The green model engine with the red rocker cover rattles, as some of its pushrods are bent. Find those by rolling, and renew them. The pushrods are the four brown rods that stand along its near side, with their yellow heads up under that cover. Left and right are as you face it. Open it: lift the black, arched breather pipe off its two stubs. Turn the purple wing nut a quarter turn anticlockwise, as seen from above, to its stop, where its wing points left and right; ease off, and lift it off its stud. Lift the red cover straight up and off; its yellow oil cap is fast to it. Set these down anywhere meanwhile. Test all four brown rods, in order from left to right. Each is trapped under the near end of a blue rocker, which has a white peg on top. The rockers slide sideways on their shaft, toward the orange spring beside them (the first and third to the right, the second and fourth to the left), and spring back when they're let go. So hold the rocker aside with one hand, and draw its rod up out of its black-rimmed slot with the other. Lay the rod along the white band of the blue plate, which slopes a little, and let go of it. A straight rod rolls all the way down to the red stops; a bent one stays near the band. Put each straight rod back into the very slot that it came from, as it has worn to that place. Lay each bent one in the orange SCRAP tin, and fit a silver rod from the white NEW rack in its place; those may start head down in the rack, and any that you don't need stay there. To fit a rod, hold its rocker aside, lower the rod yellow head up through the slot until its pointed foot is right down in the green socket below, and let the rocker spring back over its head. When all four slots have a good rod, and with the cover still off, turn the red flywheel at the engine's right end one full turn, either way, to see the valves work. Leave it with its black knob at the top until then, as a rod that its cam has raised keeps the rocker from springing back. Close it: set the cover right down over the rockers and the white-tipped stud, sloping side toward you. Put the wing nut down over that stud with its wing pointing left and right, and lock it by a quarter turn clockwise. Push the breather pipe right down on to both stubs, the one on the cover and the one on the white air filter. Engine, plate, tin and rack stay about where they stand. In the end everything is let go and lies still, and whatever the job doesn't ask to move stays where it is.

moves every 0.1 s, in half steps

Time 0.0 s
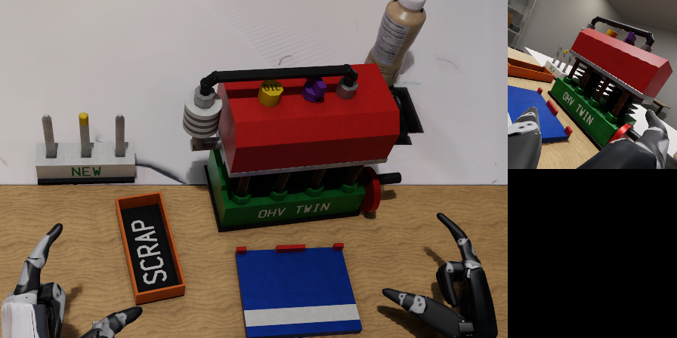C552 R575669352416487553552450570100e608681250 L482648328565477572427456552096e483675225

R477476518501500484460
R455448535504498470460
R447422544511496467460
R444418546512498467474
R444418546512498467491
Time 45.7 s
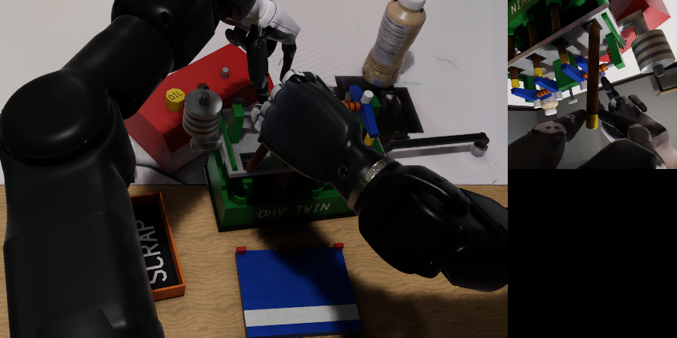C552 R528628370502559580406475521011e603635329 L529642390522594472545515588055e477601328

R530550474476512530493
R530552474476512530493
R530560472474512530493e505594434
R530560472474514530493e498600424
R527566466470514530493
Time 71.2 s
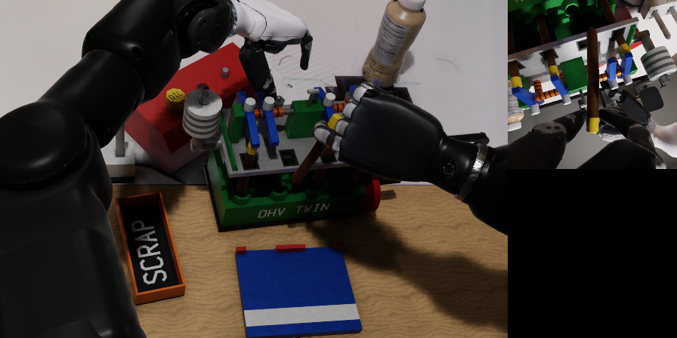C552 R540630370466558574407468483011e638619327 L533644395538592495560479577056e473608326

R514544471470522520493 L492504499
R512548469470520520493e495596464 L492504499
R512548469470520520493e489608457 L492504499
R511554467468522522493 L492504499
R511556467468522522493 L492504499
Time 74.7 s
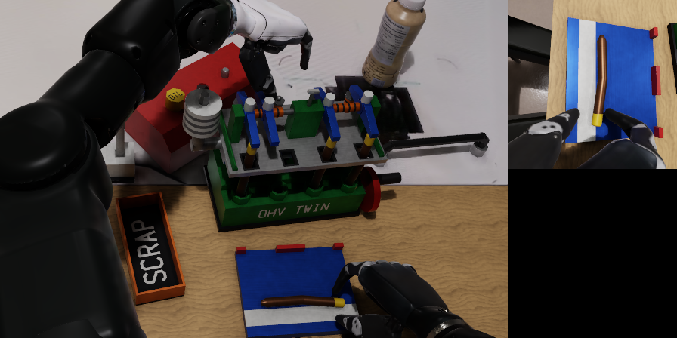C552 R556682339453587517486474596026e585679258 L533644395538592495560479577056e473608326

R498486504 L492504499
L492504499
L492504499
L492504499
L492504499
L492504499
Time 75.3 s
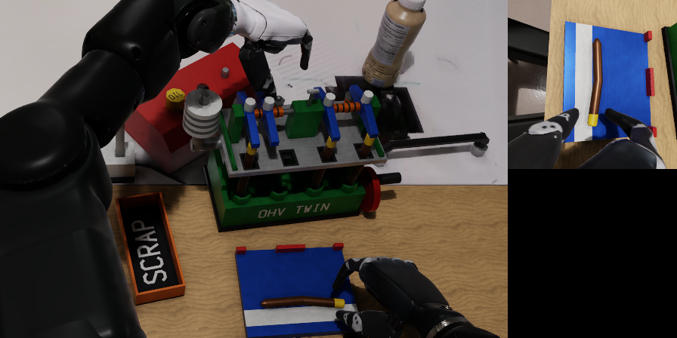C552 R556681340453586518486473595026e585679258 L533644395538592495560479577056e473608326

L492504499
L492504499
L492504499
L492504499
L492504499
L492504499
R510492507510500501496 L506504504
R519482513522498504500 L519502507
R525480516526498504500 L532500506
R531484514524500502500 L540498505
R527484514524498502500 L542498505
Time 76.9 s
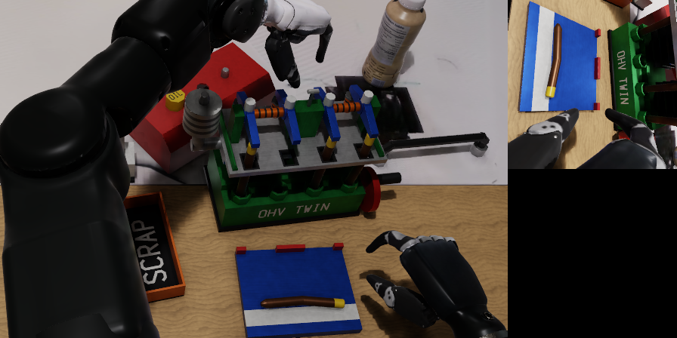C552 R564668348446569548487436576026e599681254 L539638395536593500558478579036e474606326

R519490509516500501500 L485450439529500494489
R517488509516500501500 L483478431524498496500
R515490509514500501500 L492494423523498494500
R515488509516500501500 L494504417521498494500
R512494505510500501500 L500504442512500495500
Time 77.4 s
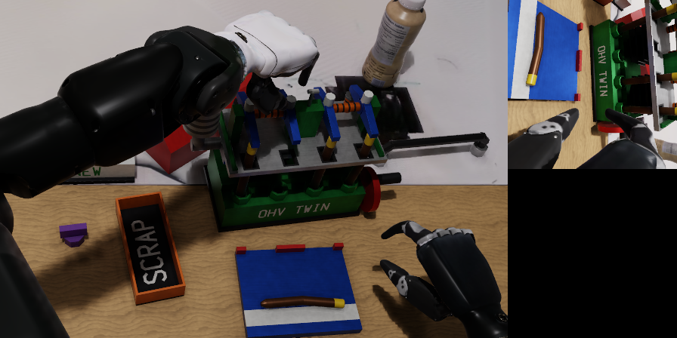C552 R567664351444560557488426566026e604681253 L533636380536591519553463576030e454611316

R512494505508498501500e524500502 L502512446511500493500
R511486509512498503500e526500504 L500520442515498493500
R515484511516500501500 L497532428513502493500
R511490509512500501500 L500524448508502495500e483566463
R512490507510498503500 L502532452506500494500e493578461
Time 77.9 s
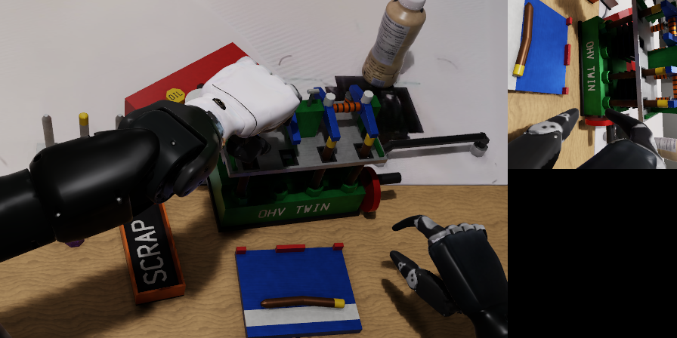C552 R569661352443554562489420559026e607681253 L529642370536589529551455573030e446619308

R511484509514498503500 L508540446507498490500
R515482511516500501500 L505552436505498490500
R512490507510500501500 L508536452501500492500e508584452
R512490507510498503500 L513538455501496492500e522590451
R511484509514498503500 L520540453503492492500
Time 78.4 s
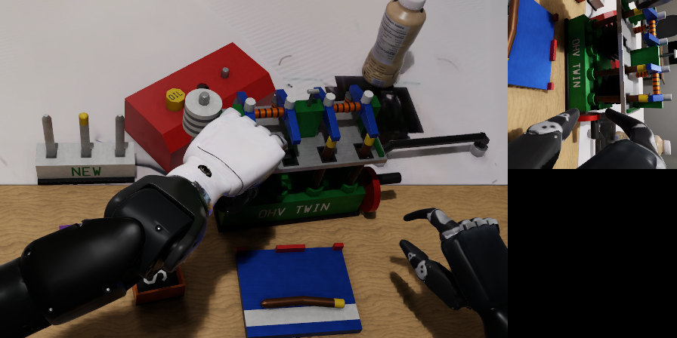C552 R572657355441544567491413549026e611681255 L527653360535586537546450573030e447640296

R515482511516500503500 L523554440499492490500
R509488509512500503500e529496510 L519538455499496492500
R511490509512500501500e535496513 L521536459495490492500
R515486509514498501500 L521538459496482494500e569594437
R517482511516498503500 L534548444491482489500
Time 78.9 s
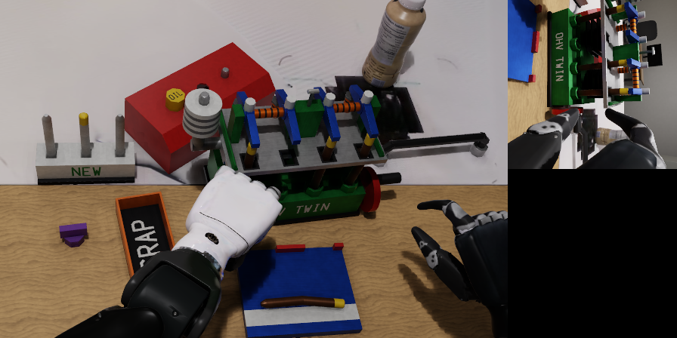C552 R575653357440534572493407537026e616680257 L528665351529587539537452579030e457658283

R519476513520498503500 L542550443483478489500
R521472516524498504500 L542542453481472491500e623586435
R515482511516500501500e541490521 L540516471489482487500e600560451
R515484513514500501500e544488525 L540512477485484485500
R519478513520498501500 L525514486483476491500
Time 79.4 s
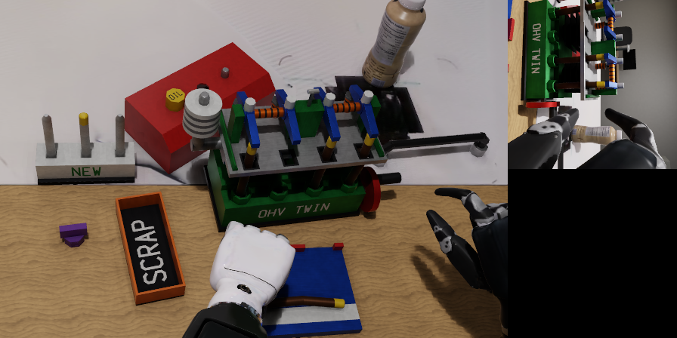C552 R578647359438519576495402521026e623678262 L533676342523592531519464591030e477673271

R517484511514498501500 L529504490489484489500e586528474
R513484511514498503500 L529504490489486489500e592524471
R515480509516500503500e534486527 L521508492485480489500
R515482511516500503500e540484529 L525506492485482489500
R511490509510500499500 L518496497495488492500e570508479
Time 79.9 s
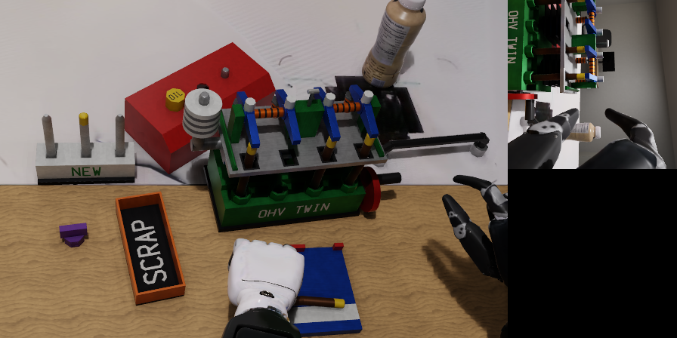C552 R581642361437508577498400509026e628676266 L537679340522595523505475597030e493677267

R509492509506500500500 L516494501497490492500e572506475
R510488507508500503500 L516498499493488491500
R510488507510500503500e525488520 L516500499493488491500
R510488507510498501500e528486522 L514498501493490491500e569496485
R511490509510500499500 L512498501493488491500e580494482
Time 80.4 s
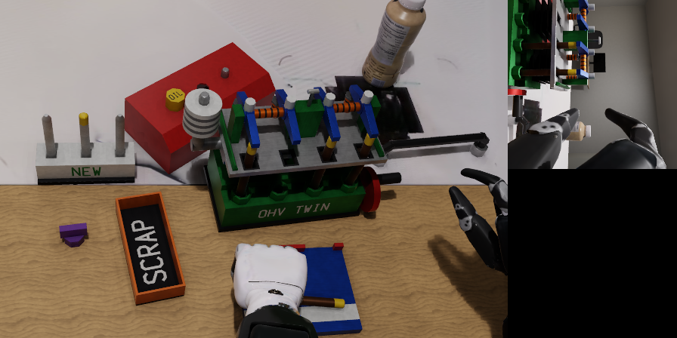C552 R583640363436501577499400501026e632674270 L538681340522596518496482598030e507678263

R510490507508500501500 L516496499495490492500
R504496502 L512494501498496494500
R504498502e514494505 L506492502e522496496
Re512494505 L502490504e518498495
L504490504502498494500
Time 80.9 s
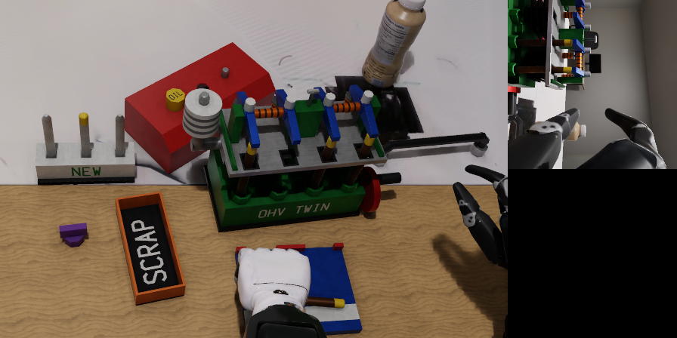C552 R584639363435499576499400498026e634673272 L540682339523596516493486599030e514677261

L504488506
L504490504
L502494502
L500496502
hold
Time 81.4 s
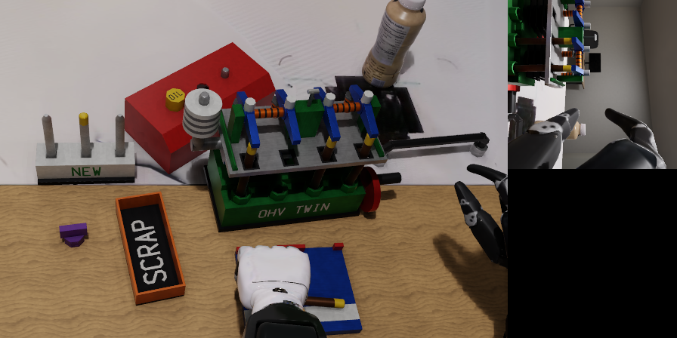C552 R584639363436499577500400498026e634673272 L540681340525595517492485599029e514677261

hold
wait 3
L504508498
L504516498
L504514496
L500518496e519498485
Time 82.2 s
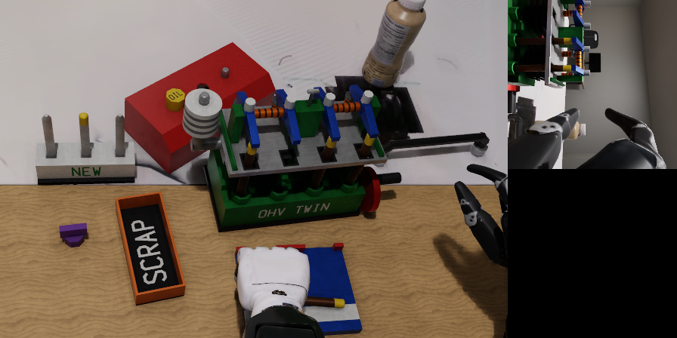C552 R584639363436499577500400498026e634673272 L540682340525595518492483598029e515677260

L500518498e517498483
L498520496
L498516498
L498514498
L500514498498500502488
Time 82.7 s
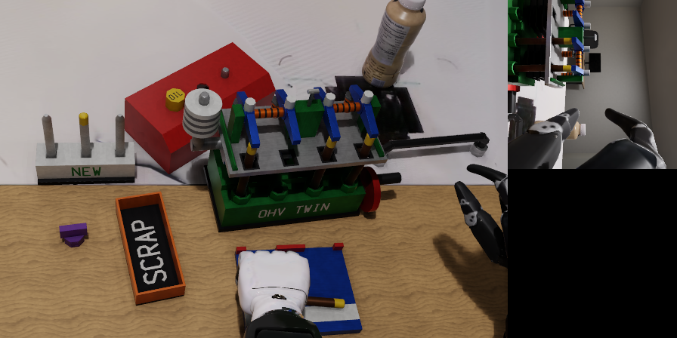C552 R584639363436499577500400498026e634673272 L540684340526595518492483598027e517677257

L498516498498498502488
L498512498498500502479
L498508498498500502483
L498506498
L498506498
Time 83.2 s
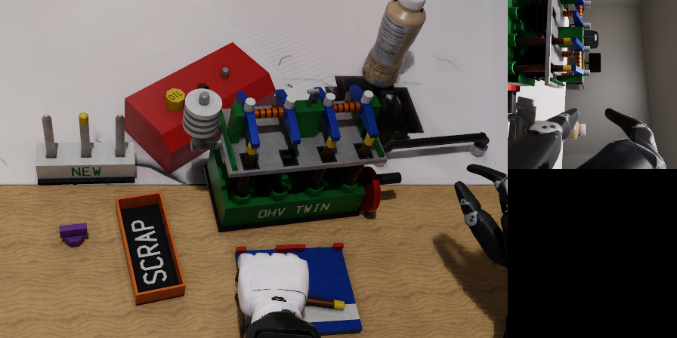C552 R584639363436499577500400498026e634673272 L540685340525595518492483598000e517677257

L498506498
L498506498
L498506498
L498506498
L496506498
L496506498
L498504498
L500504498
L500504498
L500504498
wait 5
L500496500498500500520
L500490500498500500520
L500486504491498491523
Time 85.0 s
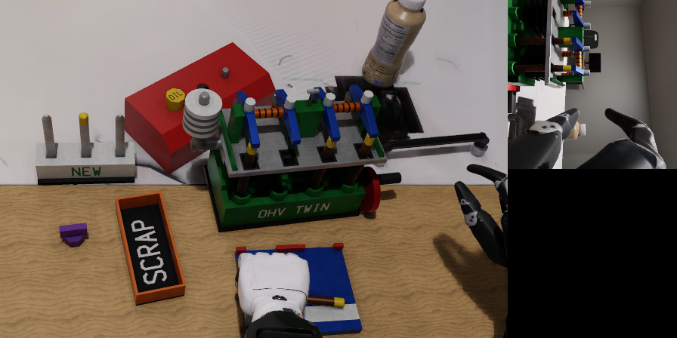C552 R584639363436499577500400498026e634673272 L540685340526595516492486599015e517677258

L500484506485498485514
L499492508491500489508
L499498508
L500502506
L500496506506500498500
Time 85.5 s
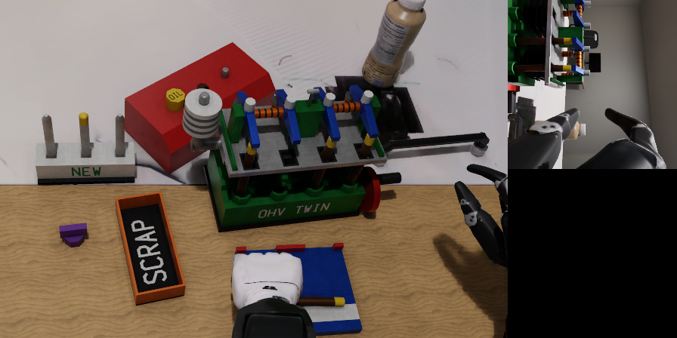C552 R584639363436499577500400498026e634673272 L540686340530595508491494599023e517676261

L501494508506500498500
L502498506504500500491
L502502506504500500491
L502502506504500500480
L500500504502500500482
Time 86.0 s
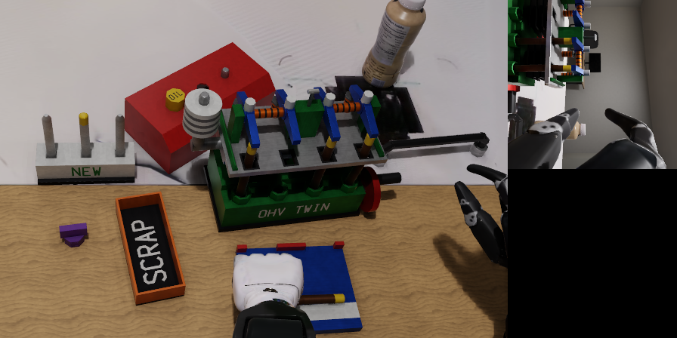C552 R584639363436499577500400498026e634673272 L540687340531595510491493599011e517677260

L498494504502500500492
L498492504502500500492
L498494504502500500492
L500494504
L500492504
L500492504
L498494504
L498494504
L500494504
L500494504
L498496502
L498496502
L500496502
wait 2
L498486502508500501492
L494472504514502501492
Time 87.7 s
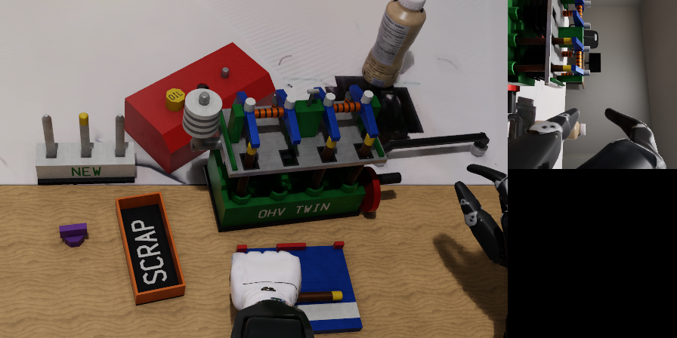C552 R584639363436499577500400498026e634673272 L539685341530595512490490599011e515677260

L481448509524510502492
L469434514532518502492
L465456515528526506492
L469484516521530512492
L467500518517530515492
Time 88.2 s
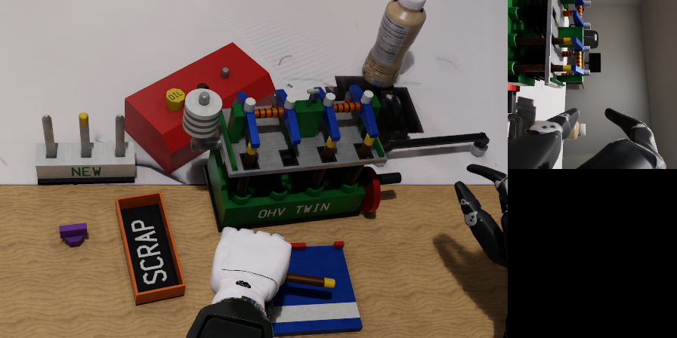C552 R584639363436499577500400498026e634673272 L533676343531592526511470595011e501678261

L467504518517530515492
L464504519517532515492
L464504519515532513492e394480522
L462500521513532515492e387472530
L460498521513532517492
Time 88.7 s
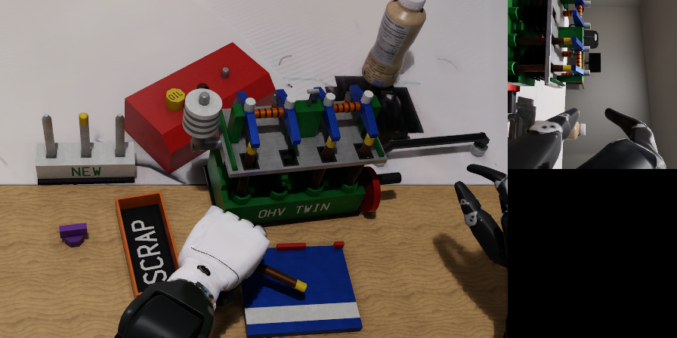C552 R584639363436499577500400498026e634673272 L525677347529591530539460583011e477674266

L462494523513534517492
L462492523513534517492e395444540
L458488523511532519492e392430548
L454490521508532525492
L452484521506532525492
